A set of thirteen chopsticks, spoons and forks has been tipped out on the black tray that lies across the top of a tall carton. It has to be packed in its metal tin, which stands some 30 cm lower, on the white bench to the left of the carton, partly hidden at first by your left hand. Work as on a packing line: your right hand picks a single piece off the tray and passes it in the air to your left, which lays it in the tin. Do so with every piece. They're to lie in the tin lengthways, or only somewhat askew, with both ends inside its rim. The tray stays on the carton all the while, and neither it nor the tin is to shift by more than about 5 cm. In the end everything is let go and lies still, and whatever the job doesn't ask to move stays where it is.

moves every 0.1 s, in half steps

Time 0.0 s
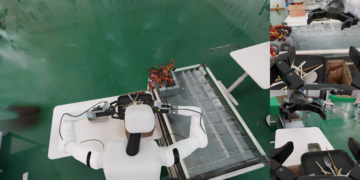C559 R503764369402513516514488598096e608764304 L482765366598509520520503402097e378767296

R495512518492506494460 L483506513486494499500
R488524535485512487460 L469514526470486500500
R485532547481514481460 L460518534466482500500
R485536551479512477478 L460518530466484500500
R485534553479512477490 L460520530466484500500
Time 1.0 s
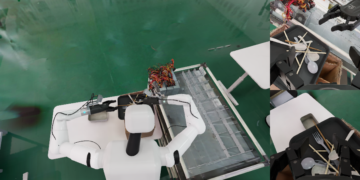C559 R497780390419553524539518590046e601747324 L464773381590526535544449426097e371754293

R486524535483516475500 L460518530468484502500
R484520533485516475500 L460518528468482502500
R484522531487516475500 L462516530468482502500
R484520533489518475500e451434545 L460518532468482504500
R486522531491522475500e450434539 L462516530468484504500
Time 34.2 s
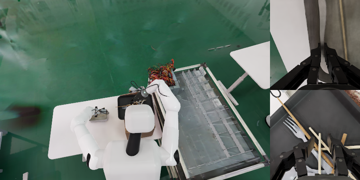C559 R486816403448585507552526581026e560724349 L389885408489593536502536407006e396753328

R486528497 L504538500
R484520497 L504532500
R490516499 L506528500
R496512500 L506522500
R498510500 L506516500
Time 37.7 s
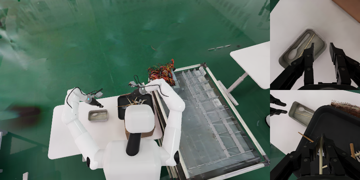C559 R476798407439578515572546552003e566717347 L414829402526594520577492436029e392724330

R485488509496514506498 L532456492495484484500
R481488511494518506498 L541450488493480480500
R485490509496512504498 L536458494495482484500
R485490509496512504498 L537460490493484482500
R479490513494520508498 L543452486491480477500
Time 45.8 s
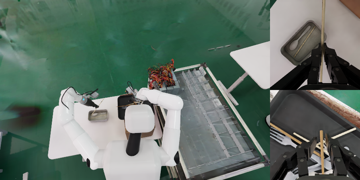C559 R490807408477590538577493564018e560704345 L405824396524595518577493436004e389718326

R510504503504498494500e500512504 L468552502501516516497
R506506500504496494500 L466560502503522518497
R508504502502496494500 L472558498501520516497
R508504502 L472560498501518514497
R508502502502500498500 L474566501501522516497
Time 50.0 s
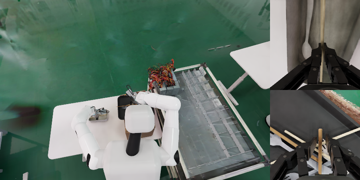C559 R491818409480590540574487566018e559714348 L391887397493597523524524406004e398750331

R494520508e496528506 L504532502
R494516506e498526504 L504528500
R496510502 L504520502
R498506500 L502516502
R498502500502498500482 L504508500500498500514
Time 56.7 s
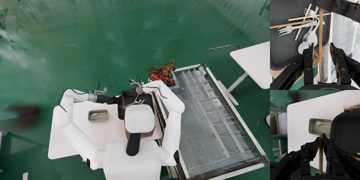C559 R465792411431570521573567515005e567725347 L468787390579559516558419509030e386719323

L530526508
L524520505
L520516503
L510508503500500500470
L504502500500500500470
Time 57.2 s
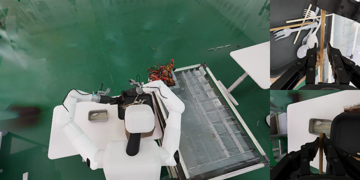C559 R465792411431570521573567515005e567725347 L473791391579559516558419509012e386721324

L500500500500500500482
hold
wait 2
R500500500500500500516
R500500500500500500516
R516490497502498498513 L490504501
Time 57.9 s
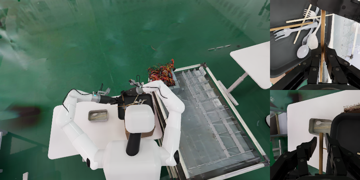C559 R465792411431570521573567515018e567724347 L473791391579559516558419509005e386721324

R531480492504494494500 L480506503
R536486492511484489500 L460514504506504506496
R534498494515476483500 L446518505509510513496
R528508494515476481500 L436522506513512519496
R522508493515476483500 L436524505515512523496
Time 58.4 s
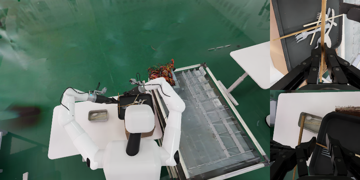C559 R473790409437576518576555536020e566720347 L460795393574565516566425498005e389721326

R518510495509482486500 L448518505513508519496
R518510497509484486500 L448518505513510519496
R520510495513480483500 L436526506515512523496
R518510495511484487500 L448522505511508519496
R518510495511484487500 L450524505511510521496
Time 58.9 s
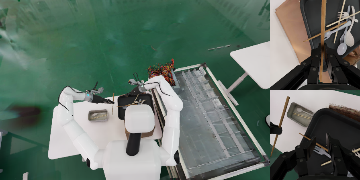C559 R478793408444581516574541553020e562716348 L447800394563576518578439483005e389717326

R522514495515478483500 L440530507515514525496
R516508497511482487500 L452524507511510519496
R516510495509482486500 L452528505509512519496
R522512495513480483500 L442536507511516523496
R518510495511484485500e494480496 L456530504509512519496
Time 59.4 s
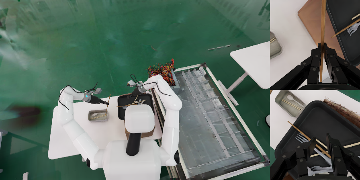C559 R483795407452586516567524570020e559714348 L433808396550584519584457467005e389715326

R518508497511482487500e490480497 L456532506509514519496
R520508499511478485500 L446540507509518523496
R514508497509484486500 L456536506505512518496
R516510495509484484500 L460538504505516518496
R520510497511478483500 L452548503507520522496
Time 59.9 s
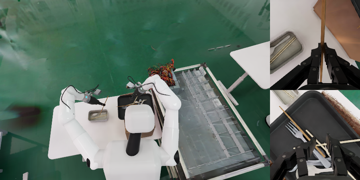C559 R488797407461590517556508582020e557710347 L422817397538591519584475452005e391716327

R518508497509482486500 L458542502505514518496e502502502
R516510497509482486500 L462544502505516516496
R522512497509478482500 L458552506505520518496
R520510497509482484500 L464548502503518518496
R516508495509484486500e496484496 L466550504503518516496
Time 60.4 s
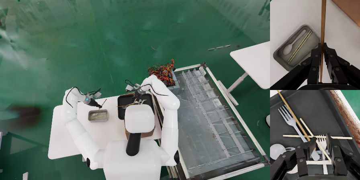C559 R492800406470593519541495591020e555708347 L412828398526595517578490438005e392719329

R520510497509480484500 L464558504505522518496
R518506499507482486500 L464556500503518518496
R516508497507482486500 L470554502503518516496
R520510497509478482500 L468562504503520516496
R520510497509480484500 L472562500501520516496
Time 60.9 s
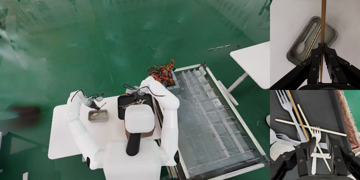C559 R497802406478595521522484596020e554706346 L404843399515597517565503424005e394725331

R518508497509482486500 L472562500503520516496
R520508499509482484500 L474566503503522518496
R520508499507482486500 L474566499503520516496
R516508499507482486500 L480564503505520516496
R518508499507484486500 L478568503505522518496
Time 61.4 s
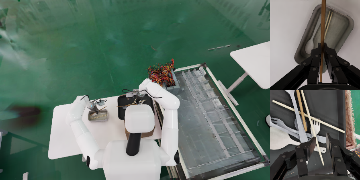C559 R501804405487596525503476597020e554705346 L398859400503598519549515414005e395731332

R514506501507484488500 L478566499505520516496
R510504501507488490500 L484556499505518514496
R510504501504490492500e502488496 L484546501505514512496
R510502501504492494500 L486540501505512510496
R506502500502494496500 L492532502504510508496
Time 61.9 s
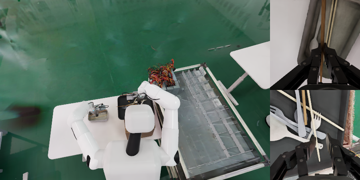C559 R504805405491596528492472596020e555703345 L394872400495597523535524409005e396737332

R506502500502496496500 L494526500504508508496
R508502502502498496500 L496520502504506506496
L498514498502506502496e496512496
R506502502502492496500 L498506500
R512506501504486492500
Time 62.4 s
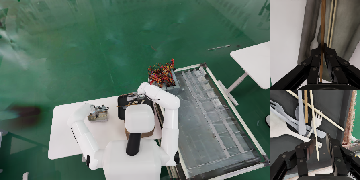C559 R505805405492595529485470594020e555703345 L393875400493596526531526409005e396739332

R512504501504492494500
R510502501504494494500
R510502503504490492500
R510504501504490492500
R508502500504492494500
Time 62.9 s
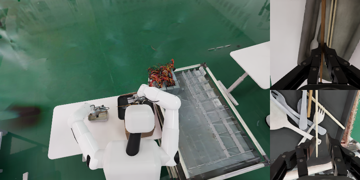C559 R507806404496595531476468592020e556702345 L393876400493596525531526409005e396739332

R504502502
R504500504
hold
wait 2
R502520502 L500518500
R502538504 L500538500
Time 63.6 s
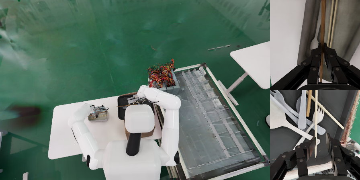C559 R507808405496594533475467591020e556703345 L392878400493596526531527409005e396741332

R502546500 L506548496
R500542504 L510546501
R500534506 L508540502
R500530506 L508538502
R498522506e498528508 L506530502
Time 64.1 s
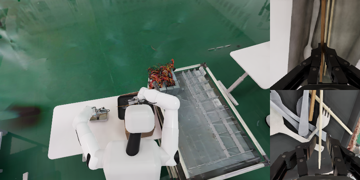C559 R508817407496594533475468591020e556709347 L392889400493596525531526408005e400751332

R496518502e498526508 L506526502
R498512500 L506518504
R500506500 L508516500
R498502500500502500480 L506508500498500500515
R498502498500502500480 L506502500498500500515
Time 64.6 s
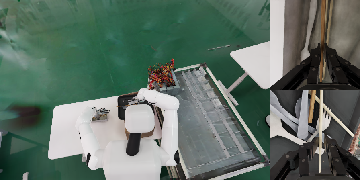C559 R508819407496594533475467591007e556712348 L392892400492597525531526408012e403755332

R498502498500500500489 L508500502500498500512
L506500502
L504498504
L504498504
L504498504
R500488496 L504478504
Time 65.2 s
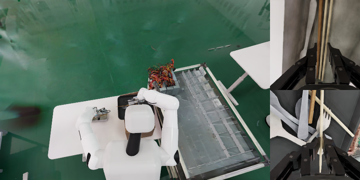C559 R507819407496594533475467591003e556711347 L393892399492597524532525409019e403754333

R500474494 L504456504
R500452492 L504428506500494492500
R501440490 L506416504497486486500
R492450492498508506497 L510416505495480482500
R486466493493518512497 L518424503495480482500
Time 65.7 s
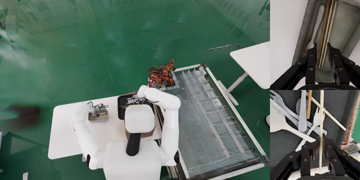C559 R507808405495595531480468593003e556706346 L395874400500598521543519412019e397742332

R486478493493518512497 L514440501497482484500
R482482495493518512497 L518440503497482484511
R480484493491520514497 L520434501497482484511
R482486495493518514497 L522436505499484484507
R480486495493518514497 L522438503499482484500
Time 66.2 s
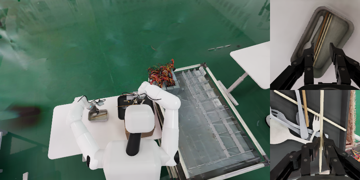C559 R503805404489596527499473596003e556705346 L399859400510598519558510419029e394734331

R478486495491522516497 L526434501497480484500
R482488495493520514497 L526438505499482486500
R480490493493518514497 L528440504499482484500
R478488495491520516497 L530438502497482482500e488482491
R478490497491520516497 L528442506499482484500
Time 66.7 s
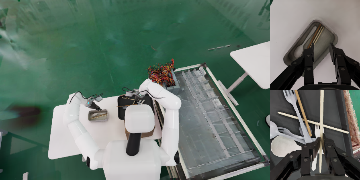C559 R498802403481595523520481596003e557705346 L406843400521596520572499430029e392728330

R480492495491520514497 L530444502499482484500
R478492493491522516497 L532440500497482482500
R480492495491518514497 L532446504499484484500
R480494495491518514497 L536448504497484484500
R476492495489522515497 L540444502497482482500
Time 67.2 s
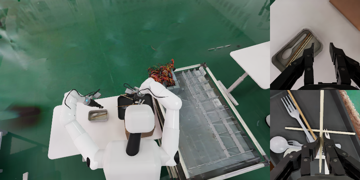C559 R493800401473594520539492592003e558706346 L414830400531592522581486443029e389723327

R478492495491516514497 L536450506499484484500
R478492497491518516497e512498497 L538452504497486484500
R476492495489524517497e516498497 L544448502495482480500
R484492499493518514497 L540454504497486484500
R480490497493516514497 L540454502495488484500
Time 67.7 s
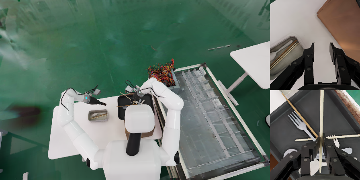C559 R488799400465592518555505584003e561707345 L423818401542588524585471456029e388720326

R474492495489522515497 L548450503493484480500
R478494495491518512497 L542456504497488482500
R478494495491516514497 L540458502495488482500
R474492495489520517497 L546452501491484479500
R482494497489518513497 L544458504495488484500
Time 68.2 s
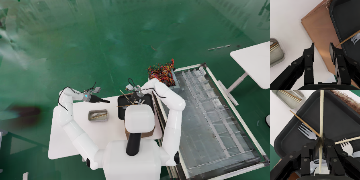C559 R482798399457588517567519571003e564708345 L434807401553581525584455470029e388718325

R480492495489516513497 L546458505495490484500
R474490497489522515497 L550454505491486479500
R480494497491518512497 L544458504495488482500
R480494495491516512497 L546460503493490482500
R478494495487520515497 L550456503491486479500
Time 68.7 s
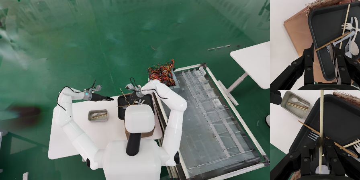C559 R477796399449585517575534556003e567710345 L445797402563573526578439484029e387718324

R480496495489516513497 L548462503493490482500
R482494497491516512497 L540464502495492484500
R480494495491516512497 L538468502493490486500
R484496497493514512497 L538470502493492488500
R488498497494510508497 L530474506495494490500
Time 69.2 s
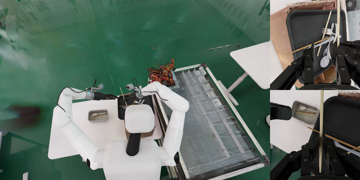C559 R473795398443580518578545543003e570712344 L455789402570567527570429494029e386718323

R494498500496506504497 L518484503498496494500
R492498498496506506497 L516488501498496494500
R488498497496508506497 L514486503498496494500
R490498497494508506497 L516486503498496494500
R492496500496508506497 L516488501
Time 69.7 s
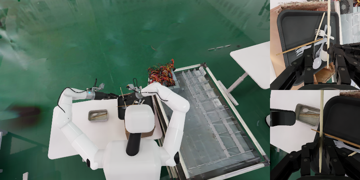C559 R470794397441579519579551535003e571713344 L459786402572564528567426498029e385718322

R492496498496508506497 L514488503498496496500
R492498498498506504497 L514486503498496496500
R492500500496508504497 L512488501498496496500
R496500500498504504497e504510500 L508490500
Re504510500 L504496502
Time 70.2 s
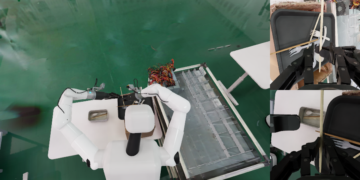C559 R469794397439577520578554530003e573713344 L461784403573562529565424501029e384717321

hold
hold
hold
L518512509
L531526516502502500500
L538532510
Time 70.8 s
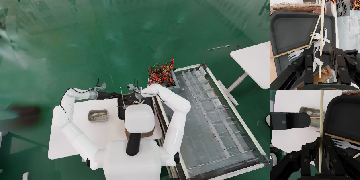C559 R469794397439577520578555530003e573714344 L464787405573562529565424500029e385718322

L534528510
L526518509
L520514505
L512506503500500500472
L506502500500500500472
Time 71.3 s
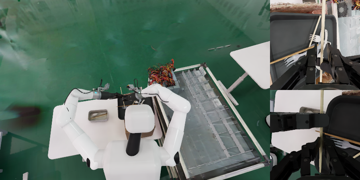C559 R469794397439577520578555530003e573714344 L469791407573562529565424500011e387720325

L502500500500500500483
hold
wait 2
R500498500500500500516
R500498500500500500516
R510488497500500500513 L490500497
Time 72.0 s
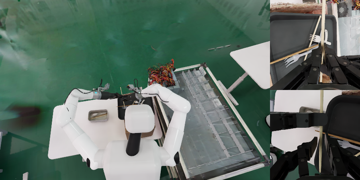C559 R469794397439577520578554530016e573714344 L469791407573562529565424500004e387720325

R518478495 L478500495
R516488497508488496500 L456502494504504504498
R510506499514476493500 L440506491505510510498
R504512498512476493500 L430506490507510516498
R498512498512478495500 L433504488511512519498
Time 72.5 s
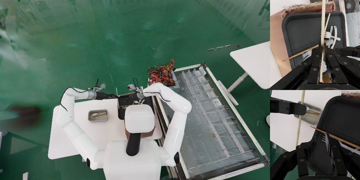C559 R472794396440578518575547547018e574714344 L457792405569566528571430491004e387719325

R496508498510482497500 L439504489511512517498
R500510500510482495500 L433508488509510519498
R500510500512480495500 L429506488511510523498
R498510498512480495500 L430504490511510521498
R500510500512480495500 L431508488511512521498
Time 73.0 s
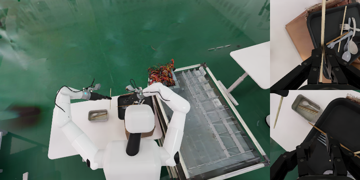C559 R473796396441579515566537565018e572716345 L440793402560575528580445476004e386715323

R498510502512480495500 L427514488509512523498
R498510500510482495500 L432510490509510521498
R498510500510480495500 L436516491509512521498
R498510500512478493500 L433520488509514523498
R498510500510482495500 L437522489507512520498
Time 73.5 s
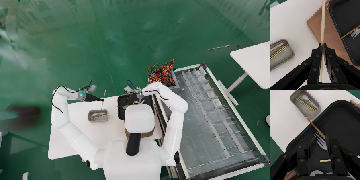C559 R473799396442581513554526580018e570718346 L424797400548583528585464462004e385712321

R498510500512480495500 L441526489507514520498
R500512500512478495500 L437534489505516522498
R498510500510482495500 L442530491505512520498
R498510500510482495500 L448538491503514518498
R498510500512478493500 L446544491503518520498e504504506
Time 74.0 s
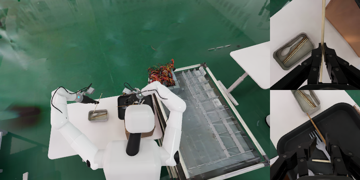C559 R473802396445582511539514591018e567719347 L409806397536589527584482448004e384712320

R498510500512482495500 L451548489501516518498
R496510500512480495500 L460550494501518518498
R498510500512478495500 L460558494501518518498
R498508502510482495500 L462558492499518518498
R498510500510482495500 L468562492499518516497
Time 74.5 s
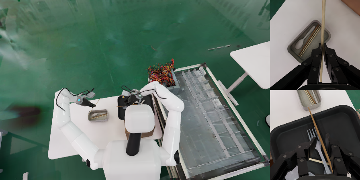C559 R473804396447584511522502598019e564720348 L399819396525594523576495435004e386716322

R498510500512480495500 L474568495499520516497
R498510500512480495500 L474570493499520516497
R498510500510480495500 L480570495499520516498
R498510500508482494500 L486572495497522516497
R498508500510484495500 L490574495497522516497
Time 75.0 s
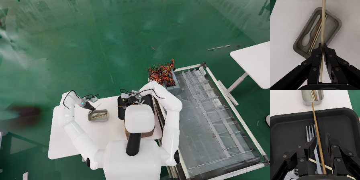C559 R473807396449586510504491600019e562721348 L395837395516597518562505422004e388723326

R498504500506490496500 L492546498499512510497
R498504500506490498500 L494546496499514510497
R498506502506488496500 L494562500499518512497
R498506502506488496500 L496578494497520514497
R498502500504492498500 L498550498499512510497
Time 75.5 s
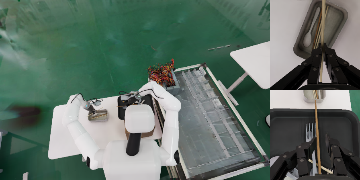C559 R473808396451587510494485599019e560721349 L394851395508598516550510414004e391729329

R498502500504494498500 L498548498501514510497
R500504500504492498500 L496562500503518514497
R498504500504492498500 L496572492501520516497
R498504500502496498500 L500548498499514510497
L498538500502510508497
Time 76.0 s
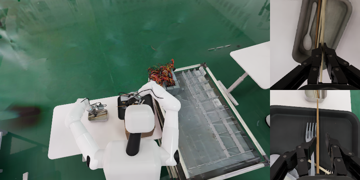C559 R473809396452587510488483598019e560721349 L394865395501599517536516408004e393735330

L496536502504510508497
L498536496502510508497
L496528498502508506497
L500522498502508506497
L496518498500506506497
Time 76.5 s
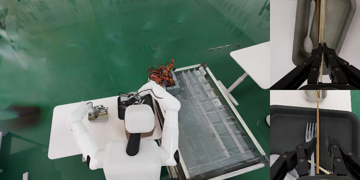C559 R473809396452587510488483598019e559721349 L393872395496598519529519406004e394737331

L498516498500504504497
L498516500500504502497
L496516498500504504497
L498514498502504504497
L500510498
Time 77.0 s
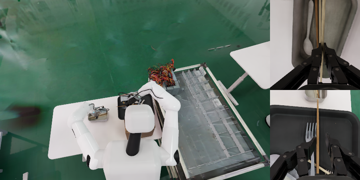C559 R473809396452587510488483598019e559721349 L394875395494598520525521405004e395739332

L496504498
L494500498
L496500498
L496500498
L496500500
L496500500
L496500500
L496500500
L496500500
L496500500
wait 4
